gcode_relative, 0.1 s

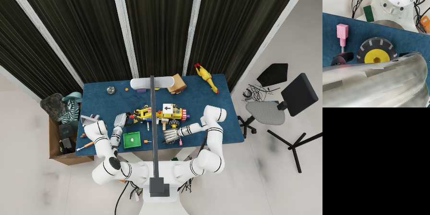R 261 -79 39, 0 0 -100, -22 98 0, 90, tips -9 67 143, -17 146 151, -18 82 83, -33 77 73, -53 77 67. L 399 182 98, 26 -74 -63, 97 20 16, 22, tips -5 94 135, 14 114 158, 19 77 104, 39 77 99, 54 76 80. Camera -154 7 1356, 45 -3 -89, -6 -100 0

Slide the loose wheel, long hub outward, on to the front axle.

T1 G91 G1 X0.0 Y0.0 Z0.0 A0.0 B0.0 C0.0 S97.0
T2 G91 G1 X0.0 Y0.0 Z0.0 A0.0 B0.0 C0.0 S29.6
